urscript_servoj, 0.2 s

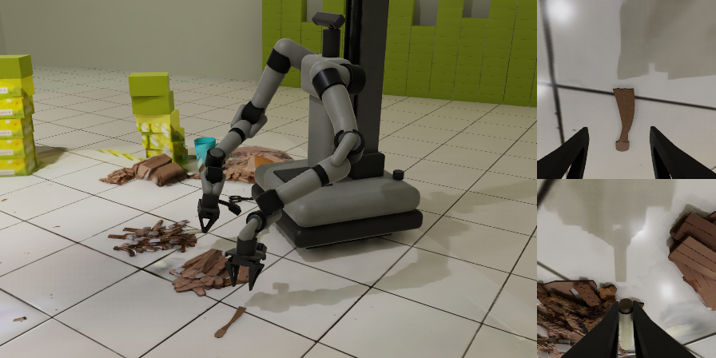R joints -24 9 -51 -73 -87 -30 -66, 452 19 71, 20 -4 -98, 18 98 -1, 11. L joints -10 50 -15 -80 -75 -34 -51, 443 410 71, 18 18 -97, -72 69 0, 49. Camera 848 1689 876, -33 -88 -34, -94 35 0
servoj([-0.4213, 0.1486, -0.8878, -1.2731, -1.5145, -0.5205, -1.1478]) # right
rq_move(225) # right
servoj([-0.1688, 0.8669, -0.2597, -1.3995, -1.3072, -0.5906, -0.8915]) # left
rq_move(117) # left

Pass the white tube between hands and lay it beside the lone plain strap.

servoj([-0.4258, 0.1519, -0.8918, -1.2791, -1.5144, -0.5235, -1.1493]) # right
rq_move(249) # right
rq_move(114) # left
